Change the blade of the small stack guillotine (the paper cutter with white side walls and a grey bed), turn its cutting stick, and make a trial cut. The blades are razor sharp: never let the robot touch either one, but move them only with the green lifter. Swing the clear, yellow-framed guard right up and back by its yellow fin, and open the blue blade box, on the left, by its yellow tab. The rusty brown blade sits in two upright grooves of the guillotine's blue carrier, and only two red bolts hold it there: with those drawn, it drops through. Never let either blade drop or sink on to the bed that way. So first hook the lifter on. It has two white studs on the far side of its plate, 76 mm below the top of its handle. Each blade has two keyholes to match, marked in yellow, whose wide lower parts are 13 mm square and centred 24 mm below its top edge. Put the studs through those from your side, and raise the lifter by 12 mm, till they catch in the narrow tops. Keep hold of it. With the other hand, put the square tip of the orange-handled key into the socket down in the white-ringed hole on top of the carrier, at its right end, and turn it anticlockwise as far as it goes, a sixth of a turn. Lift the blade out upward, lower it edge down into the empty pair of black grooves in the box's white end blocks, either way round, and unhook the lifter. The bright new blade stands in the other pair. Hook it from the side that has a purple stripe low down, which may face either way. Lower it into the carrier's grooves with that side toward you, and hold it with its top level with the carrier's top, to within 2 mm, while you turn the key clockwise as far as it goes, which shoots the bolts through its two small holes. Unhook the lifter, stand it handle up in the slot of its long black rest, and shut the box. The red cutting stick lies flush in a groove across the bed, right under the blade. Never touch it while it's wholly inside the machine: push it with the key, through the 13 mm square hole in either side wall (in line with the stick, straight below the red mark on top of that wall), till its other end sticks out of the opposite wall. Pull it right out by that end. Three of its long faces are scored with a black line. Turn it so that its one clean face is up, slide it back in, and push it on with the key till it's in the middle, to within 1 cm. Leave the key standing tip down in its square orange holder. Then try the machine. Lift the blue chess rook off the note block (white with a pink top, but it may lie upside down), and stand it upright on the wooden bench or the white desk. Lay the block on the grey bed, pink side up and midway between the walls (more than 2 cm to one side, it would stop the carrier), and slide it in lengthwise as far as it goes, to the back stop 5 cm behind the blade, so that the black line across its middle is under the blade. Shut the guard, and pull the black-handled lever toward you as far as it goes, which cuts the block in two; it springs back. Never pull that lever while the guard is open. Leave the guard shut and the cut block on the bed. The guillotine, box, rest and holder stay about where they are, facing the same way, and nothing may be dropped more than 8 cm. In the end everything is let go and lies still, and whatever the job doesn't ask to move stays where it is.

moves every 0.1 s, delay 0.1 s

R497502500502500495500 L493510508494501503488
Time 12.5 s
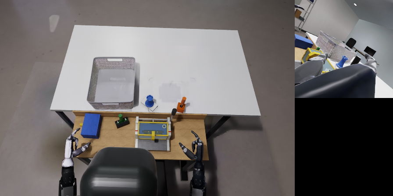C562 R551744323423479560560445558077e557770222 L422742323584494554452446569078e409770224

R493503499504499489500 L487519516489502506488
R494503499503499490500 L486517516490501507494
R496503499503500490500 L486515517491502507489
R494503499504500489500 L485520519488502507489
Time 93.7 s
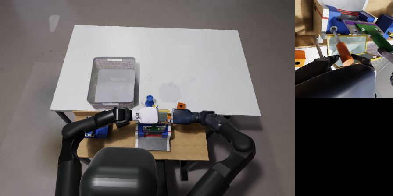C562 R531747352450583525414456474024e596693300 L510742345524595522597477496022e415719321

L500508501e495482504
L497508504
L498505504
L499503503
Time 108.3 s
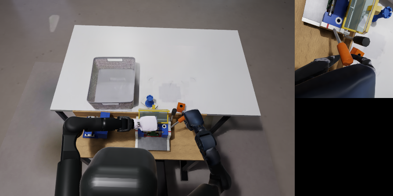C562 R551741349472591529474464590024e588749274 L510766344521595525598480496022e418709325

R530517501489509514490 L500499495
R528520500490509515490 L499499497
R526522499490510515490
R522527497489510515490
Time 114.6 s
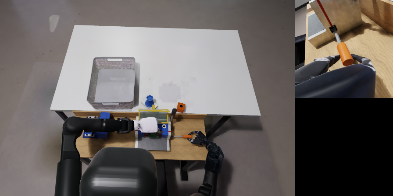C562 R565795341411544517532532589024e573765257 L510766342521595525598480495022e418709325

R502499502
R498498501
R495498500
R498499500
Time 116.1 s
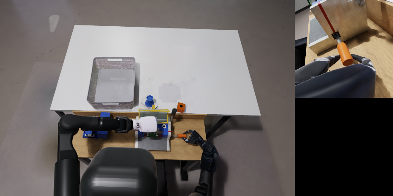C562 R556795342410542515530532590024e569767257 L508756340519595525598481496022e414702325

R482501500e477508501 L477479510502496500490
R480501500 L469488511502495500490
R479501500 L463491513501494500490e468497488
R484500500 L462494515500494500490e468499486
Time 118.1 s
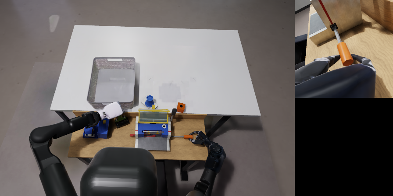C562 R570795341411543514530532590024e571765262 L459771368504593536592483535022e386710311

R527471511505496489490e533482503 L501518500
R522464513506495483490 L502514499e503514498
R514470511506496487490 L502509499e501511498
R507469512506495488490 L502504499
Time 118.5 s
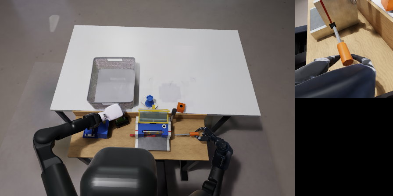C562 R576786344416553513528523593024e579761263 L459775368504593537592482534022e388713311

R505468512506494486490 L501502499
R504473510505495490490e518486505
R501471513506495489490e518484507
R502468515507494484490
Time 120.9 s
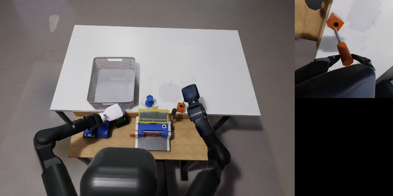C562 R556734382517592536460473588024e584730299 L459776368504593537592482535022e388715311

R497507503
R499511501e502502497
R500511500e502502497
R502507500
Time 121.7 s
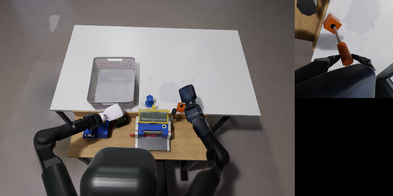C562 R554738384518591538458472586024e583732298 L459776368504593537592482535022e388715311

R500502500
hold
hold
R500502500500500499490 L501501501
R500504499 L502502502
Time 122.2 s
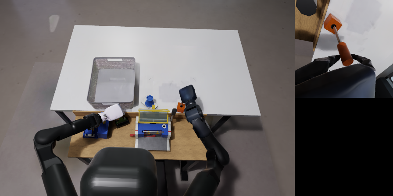C562 R555739384518591538458472586024e583733298 L459776368504593537592482535022e388715311

R500505498 L503503502500500499490
R501506498499500499490 L504503501
R501504499 L502502500
hold
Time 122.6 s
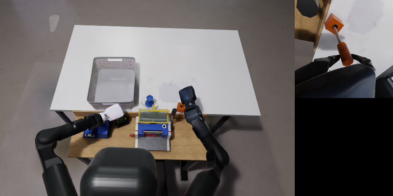C562 R555741383519591537458473587024e583733297 L460777369504593537592482535022e389716311

hold
hold
R500503499 L500502500
R500506499 L500505501
R500509500 L500508500
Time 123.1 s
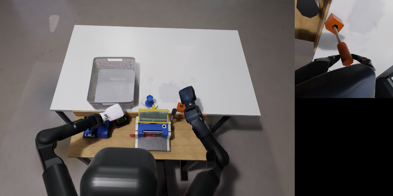C562 R555742383519591537458474587024e583733297 L460778369505593537592482535022e389716311

R499509500 L501509499
R500506500 L501506499
R500507499 L500506500
R500509499 L501507500
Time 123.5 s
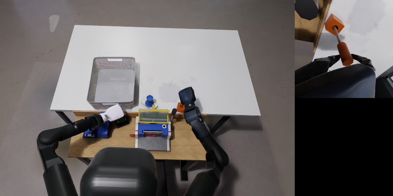C562 R555743383520591538458473587024e583734296 L460780369505593537592481535022e390718311

R499508499 L500506500
R499506499 L500503499
R499505499
R499504498
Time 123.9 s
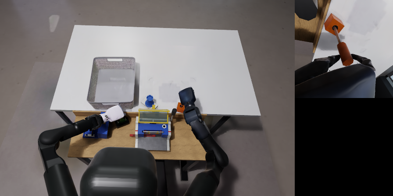C562 R555744384520590538458473587024e583735296 L460781369505593537592482535022e390719311

R499504498
R499504498
R499504498
R499504499
R499503499
R500502499
hold
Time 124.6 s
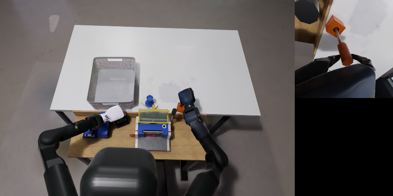C562 R555746383519591537458474587024e583736296 L460782369505593537592482535022e390719311

R501498501
R501498501
R500498501
hold
R500506500 L500501500
R500514500 L500502501
R500517500 L501502501500500500514
R500516500 L501500500500500500514
R500509500500500500514 L501500500500500500526
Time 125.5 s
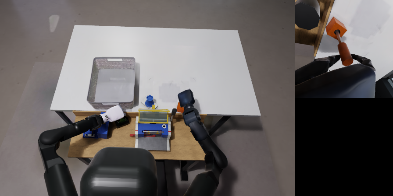C562 R555750383519591537458474587024e582737295 L460782369505593537592482535023e390719311

R500503500500500500511 L500500500500500500519
R499500501501500500506 L500500500500500500511
R499500501
hold
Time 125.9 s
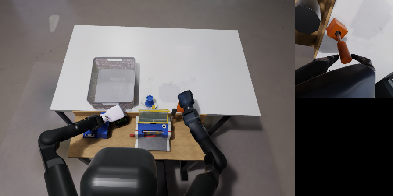C562 R555752383519591536458474587026e582738294 L460782369505593537592482535039e390719311

hold
R500499501501500500515 L501487495
R500499500500500500515 L502475490
R504489498500500500509 L498472489502494500496
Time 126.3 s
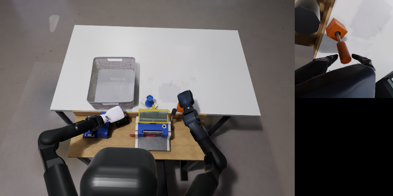C562 R555752383519591537458474587032e582738294 L461781367504593536592483534039e389718311

R508477496 L492475493504488500500
R511469495 L491486490503485500494
R514464497e510486503 L490495490503483501495
R510476498e506491502 L490500490503484501491e493529482
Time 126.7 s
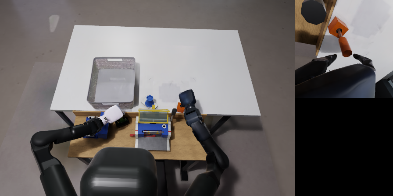C562 R557744381519591536458474587036e584736294 L458772365495590542583481552038e384718307

R504489500 L492501490502485501493e495550472
R501498499 L490503489501482499490
L492506487501482498493
L493507487501482498490
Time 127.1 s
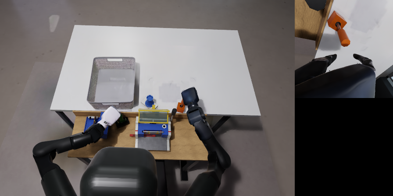C562 R558741381519591538458473587036e585734295 L452770363480587546570480568025e385733298

L493506488501482498493e522553470
L493505488502482498491e526548473
L494506488502482498494
L494507488501482499495
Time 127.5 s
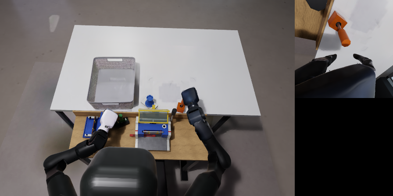C562 R558741381519591537458473587036e585734295 L448770361469584545553476581012e391749290

L494507490502483499500
L498506493501490498500e523524482
L500510495498497498496
L498511497
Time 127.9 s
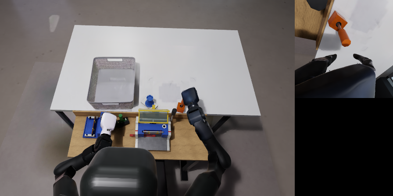C562 R558741381519591537458473587036e585734295 L446771359462583541538474589002e400759283

L496509499e510513483
L496510499e513516481
L497511498499498498500
L497511498
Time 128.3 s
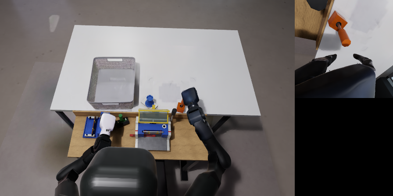C562 R558741381519591537458473587036e585734295 L444775358462583540537474589000e403763278

L497508498e511510486
L497505499e510509488
L500504498
L500502499
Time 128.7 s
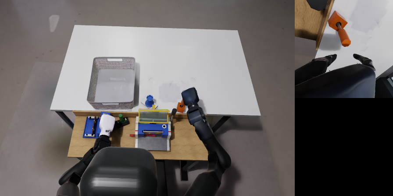C562 R558741381519591537458473587036e585734295 L443776358462584540537474589000e405766275

hold
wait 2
L490497500498500498500
L479494500496501495500
L472491501495501494500e484496494
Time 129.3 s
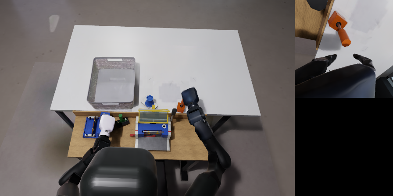C562 R558741381519591537458473587036e585734295 L441777358466587537537476590000e404765274

L468489502496500495500e486496493
L471491501496499493500
L473493501495499493500
L473495501495500493500
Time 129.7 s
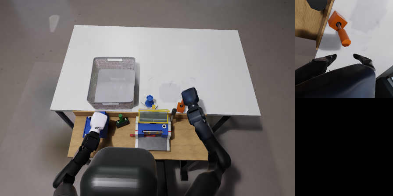C562 R558741381519591537458473587036e585734295 L433774358474591532536479591000e398763273

L473496502495500494500
L470498502494500494500
L470499502494500493500
L469501502494499493500
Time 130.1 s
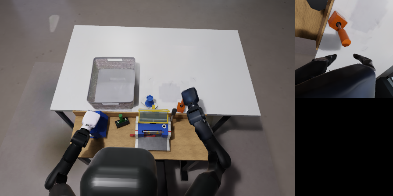C562 R558741381519591537458473587036e585734295 L425773358485596523536483592000e390759272

L468503501494499493500
L468507501493499491500
L466510501492499491500
L466514501491498491500
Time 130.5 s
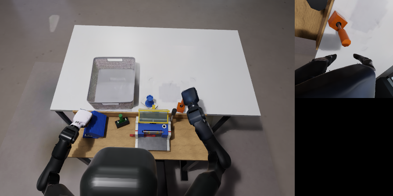C562 R558741381519591537458473587036e585734295 L415775359498599515535487593000e383755272

L468516501491498490500
L473516501492498490500
L476517501493498491500
L480517501494499492500e486484504
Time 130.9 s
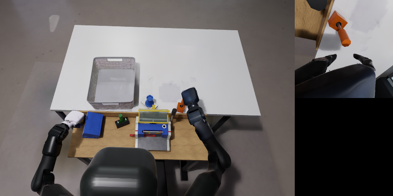C562 R558741381519591537458473587036e585734295 L405782359512599502533494594000e379751271

L483516501494499493500e486483506
L485511500495499497500
L490509501497499497500
L495508501498500496500
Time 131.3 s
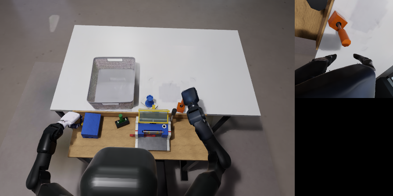C562 R558741381519591537458473587036e585734295 L400787359520598496531497595000e376746273

L495509500497500496500e493489505
L497506501498500497500e491487505
L494505501
L495504501499499499500
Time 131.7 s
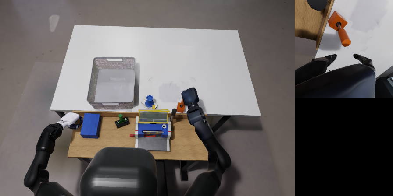C562 R558741381519591537458473587036e585734295 L399790359525597493532499595000e374744275

L497506501498499498500
L498507501498499497500e496491506
L497506500e494489505
L496505498
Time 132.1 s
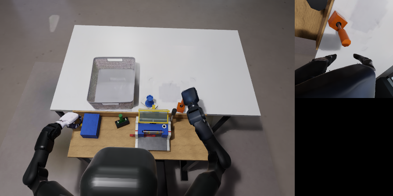C562 R558741381519591537458473587036e585734295 L398791360529596493531497595000e373742276

L497503499
L498503499
L498503498
L498503498
L498503499
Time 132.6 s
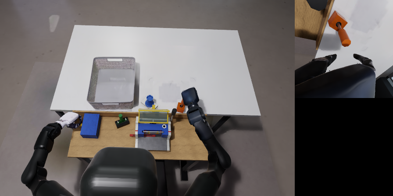C562 R558741381519591537458473587036e585734295 L398791360528596493531498595000e373741277

L498503498
L498503499
L498503499
L499502499
L499502499
L499502499
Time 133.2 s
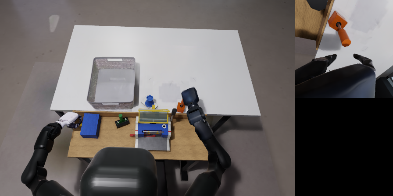C562 R558741381519591537458473587036e585734295 L398791360528596493531498595000e372740277

L499502499
L499502499
L499502499
L499502499
L499501499
L499502499
L498485499
L497468499
L512466497502501500514
L528470498506501500507
L534479497506502499500
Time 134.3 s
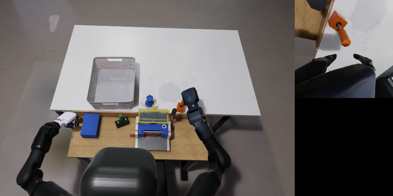C562 R558741381519591537458473587036e585734295 L399783359526596493528500596004e370738274

L537489494504503498500e500504494
L540493494505502499505e503507496
L544494493506502499505
L534493496505503498500
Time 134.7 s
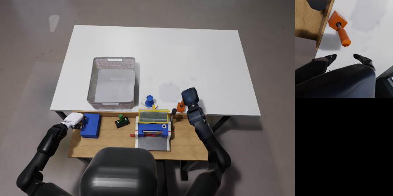C562 R558741381519591537458473587036e585734295 L409783356525597495527498596004e370740272

L534494495504503498506
L537493496505501499506
L544492494505501498505
L536494494504503497500
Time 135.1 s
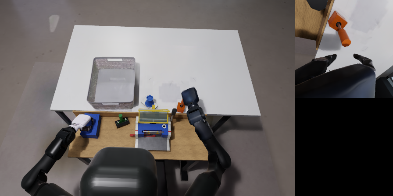C562 R558741381519591537458473587036e585734295 L423783353525597499527494596006e374746271

L534493495504503498507e521523498
L536493496505501499507e528528497
L546492494505500496505
L536493495504502496500
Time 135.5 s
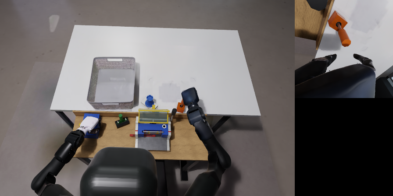C562 R558741381519591537458473587036e585734295 L432783351524597502527491596010e381753270

L534492495504502498508
L535492495505501499508e535525496
L544491493505502498505e544530494
L537493494503502495500
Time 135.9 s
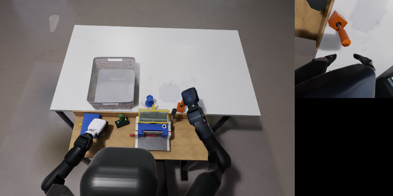C562 R558741381519591537458473587036e585734295 L443784348522597505527489596015e390760270

L535493495504501496508
L534493496505500499508e537518495
L543493493505501498505e547521492
L535492494503502496500
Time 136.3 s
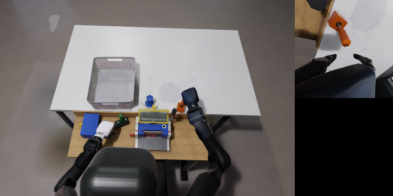C562 R558741381519591537458473587036e585734295 L455784345522597509526485595019e402767267

L531494495503501497507
L528494497504500499507e537511491
L531494496504501498505e542512487
L529495495503501497500
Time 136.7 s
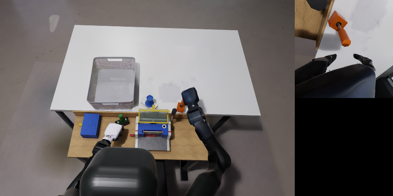C562 R558741381519591537458473587036e585734295 L466785343523597511527483595023e415772264

L521495497503500497500
L512495500502501498500e525504491
L507498502e525504490
L505500503
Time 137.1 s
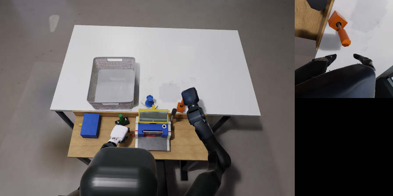C562 R558741381519591537458473587036e585734295 L474785341524596512528481594023e426775260

L504502503
L502502503e513501493
L503501503e514501493
L504501503
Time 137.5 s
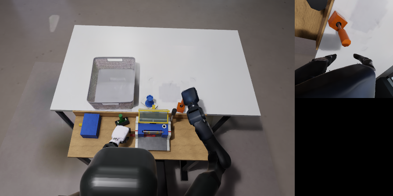C562 R558741381519591537458473587036e585734295 L475788341524596511528482594023e430775257

L502500504
L500497504
L500494503503500500500
L500493503503500500500
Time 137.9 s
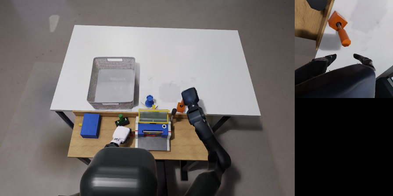C562 R558741381519591537458473587036e585734295 L475790341524596511528482594023e432776256

L500493503
L500495503
L500496502
L500497501
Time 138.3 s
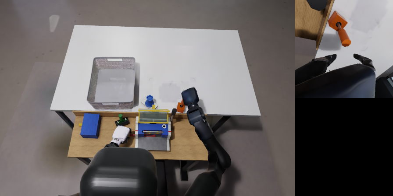C562 R558741381519591537458473587036e585734295 L475790341524596512528481594023e432776256

hold
hold
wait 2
L503506501
L505510503
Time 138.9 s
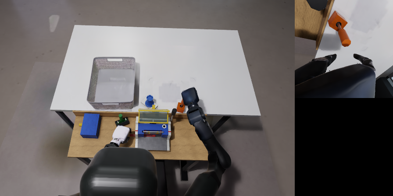C562 R558741381519591537458473587037e585734295 L476789342525596513527480594023e432776256

L506513502
L504511502
L503509501
L503508501
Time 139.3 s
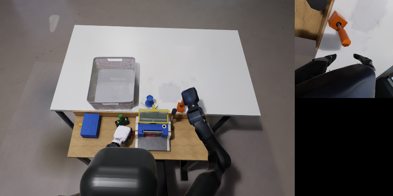C562 R558741381519591537458473587037e585734295 L477792343525596514527479594023e433776256

L503508500
L503508500
L502508500
L501506500
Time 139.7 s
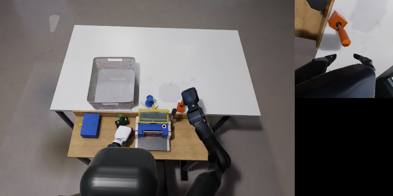C562 R558741381519591537458473587037e585734295 L478794343525596514527479594023e434776256

L500503500
L500501500500500500487
L500501500500500500487
L500501499500500500494
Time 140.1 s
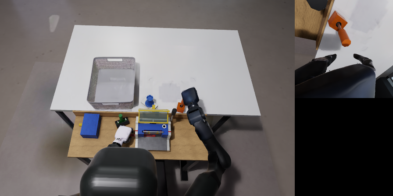C562 R558741381519591537458473587037e585734295 L478795344525596514527479594021e434776256

hold
hold
hold
L500501500500500500486
L500501500500500500486
